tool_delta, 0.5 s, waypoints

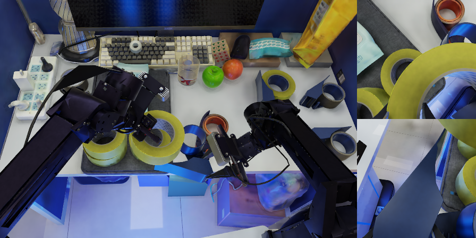R 117 696 271, -78 57 -27, -33 -1 94, 41. L -49 602 351, 33 84 43, 76 3 -64, 27. Camera 858, 5 86 51, 100 -6 0

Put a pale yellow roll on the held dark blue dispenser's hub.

R500500500500500500459 L496530484498502504473
